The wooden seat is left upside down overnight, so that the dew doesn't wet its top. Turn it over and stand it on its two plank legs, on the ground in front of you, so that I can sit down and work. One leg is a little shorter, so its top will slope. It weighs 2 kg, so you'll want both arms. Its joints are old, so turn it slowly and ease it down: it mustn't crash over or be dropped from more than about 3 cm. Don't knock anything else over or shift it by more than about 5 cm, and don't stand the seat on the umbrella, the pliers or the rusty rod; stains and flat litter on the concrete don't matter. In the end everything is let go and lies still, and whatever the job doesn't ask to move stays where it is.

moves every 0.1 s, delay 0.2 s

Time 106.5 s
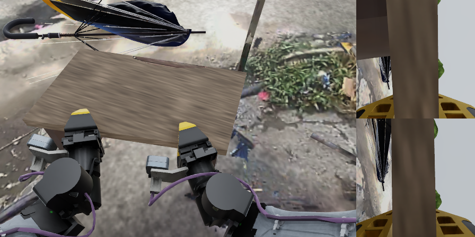C557 R497622326467497594507400499023 L445619329483497598513401499022

R511507505500504502490 L508503500500506501490
R511506505500504501490 L508502500500506501490
R511506506500504501490 L508502501500506501490
R511505506500504501490 L508501501499505501490
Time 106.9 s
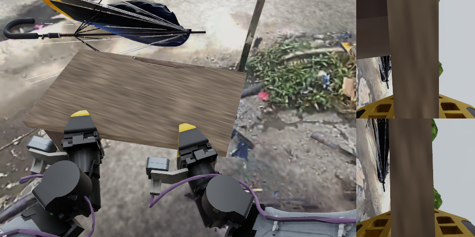C557 R497622325467496594509400499022 L445620328483496598512401498022

R511505506500504501490 L508501501499505501490
R511505506500504500490 L508501501499505502490
R511505506500504500490 L508501501499505502490
R511505506500504500490 L508501501499505502490
R511505506500504500490 L508501501499505502490
R511505506500504500490 L508501501499505501490
R511505506500504500540 L508501501499505502540
R511505506500504500540 L508501501499505502540
R510505505499504501534 L504501501499502501534
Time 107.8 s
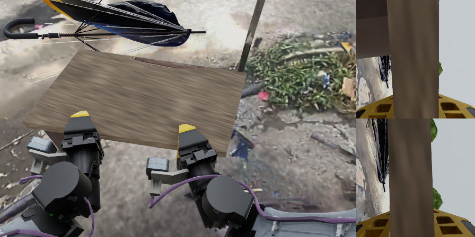C557 R497622325467496594509400499026 L445620328485496599512401498026

R503502500500501502506 L490502500499494499506
R503501499 L485502500499491498500
R502500499 L484502500499490498500
L484502500499490498500
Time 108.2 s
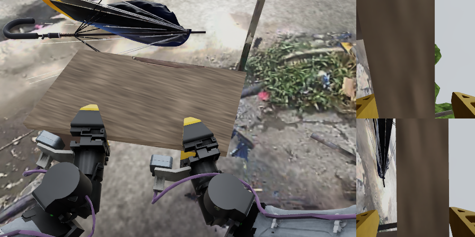C557 R500624327470497595507400499065 L451620329497495600514401496064

L485502500499491499500
R501501492497499500528 L488501493498492498528
R502501485496499499528 L493500485496494498528
R506500472494498498514 L496498473494496498515
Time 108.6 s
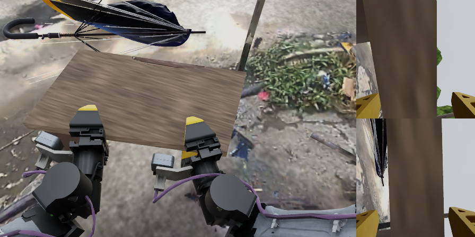C557 R501623327471496596509400498072 L449620329494496600514401497071

R507496464493497498500 L499497466494497497500
R504495468494497498500 L497500472494496499500
R503499473493498497500 L495505477493495501500
R504505477493499495500 L495505480492494501500
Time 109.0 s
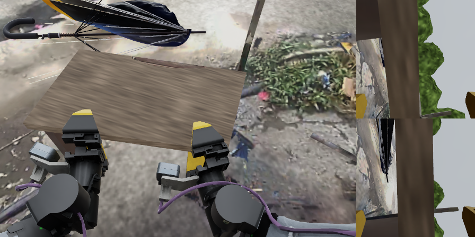C557 R504623320472499596509400502092 L450618321494500600511401500092

R504506476493499495500 L496500480494495500500
R504504478494498496500 L495495483496495499500
R503504482495498496500 L493497486497495499500
R503504484495498496500 L494498488497495500500
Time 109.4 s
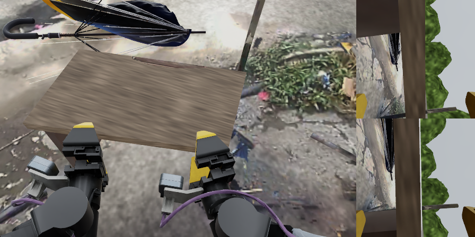C557 R505622314472504596509401507092 L451620314493507600513401507092

R502504485496498496500 L495496489498496499500
R502503484496498496500 L495494490498496499500
R502502484496498497500 L495494490499496498500
R502502485496498497500 L495493490499496498500
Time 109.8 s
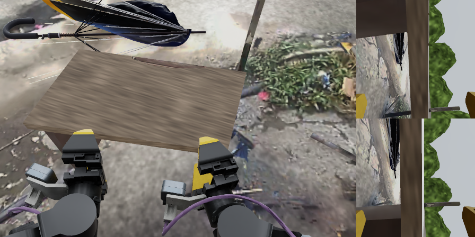C557 R506623311472508596508401510092 L451621310492510599513402511092

R501501488497498497500 L494494492500497499500
R500501491498498497500 L493493495501497499500
R499500493499498497500 L493493497501496499500
R499499493499497498500 L495494498501497499500
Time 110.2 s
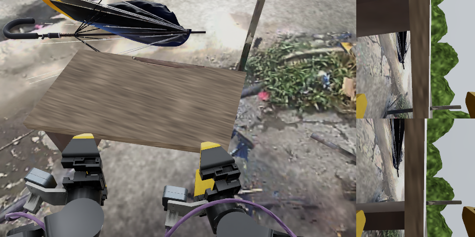C557 R507624309473510596506401513092 L451621308492512599513402513092

R498498493499497499500 L496493498501497499500
R498498493499497499500 L497492499502497499500
R498499494 L497493499502498498500
R498500497 L498496499
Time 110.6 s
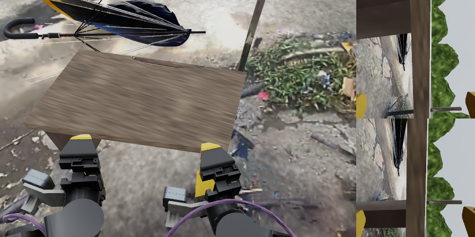C557 R507624308473511596506401513092 L451621308490513599513402514092

L499497500
L500498500
R499499499
R499498499
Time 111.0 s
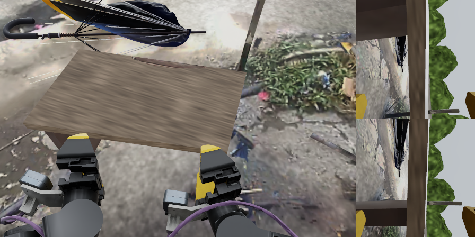C557 R507624307472512595504401514092 L450620307489512599512402513092

R498498499
hold
hold
hold
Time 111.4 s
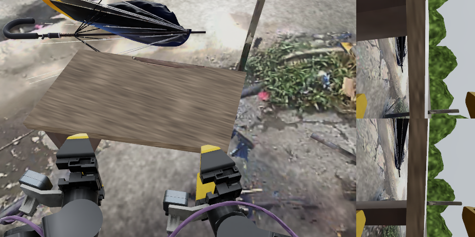C557 R507624307471512595504401514092 L450619307489511599512402513092

hold
hold
hold
hold
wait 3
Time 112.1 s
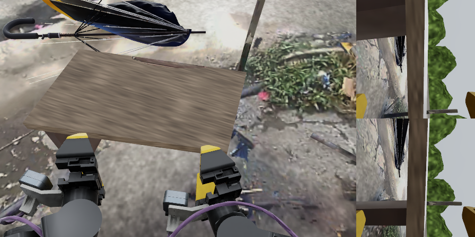C557 R507624307471512595504401514092 L450619307489511599511401512092

hold
hold
hold
hold
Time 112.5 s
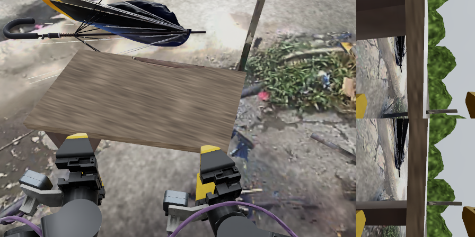C557 R507624307471512595504401514092 L450619307489511599511401512092

hold
hold
hold
hold
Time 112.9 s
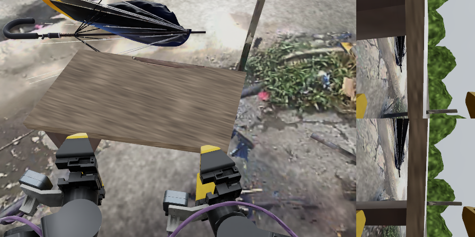C557 R507624307471512595504401514092 L450619307489511599511401512092

done
